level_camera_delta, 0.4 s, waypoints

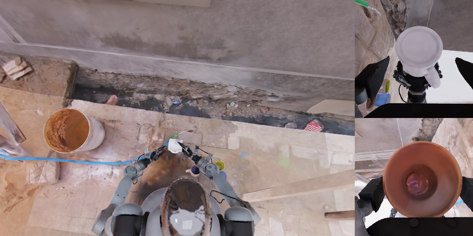R 3 1356 383, -77 5 63, -1 100 -9, 84. L -87 1352 354, 81 6 59, 2 -100 9, 92. Camera 1609, 0 92 40, 100 0 0

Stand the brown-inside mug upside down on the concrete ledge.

R500497501500500500459 L550501531500500500500
